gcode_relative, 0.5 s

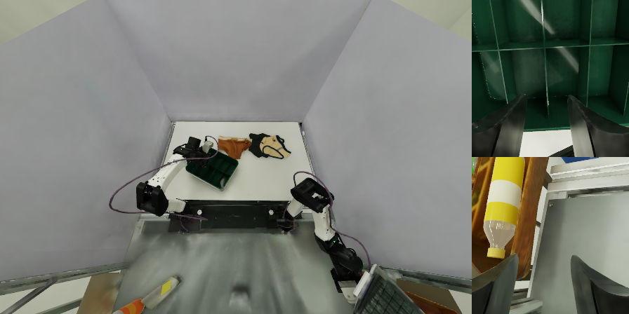R -332 -513 119, -86 -36 -37, -16 87 -47, 52. L 282 203 146, 40 -26 -88, -51 -86 2, 42. Camera -164 -13 964, 52 1 -86, 0 -100 -1

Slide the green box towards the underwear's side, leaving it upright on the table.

T1 G91 G1 X-56.4 Y-56.8 Z-17.5 A-6.9 B-5.5 C-2.3 S51.9
T2 G91 G1 X1.7 Y-2.3 Z-64.9 A2.9 B5.1 C0.4 S41.8
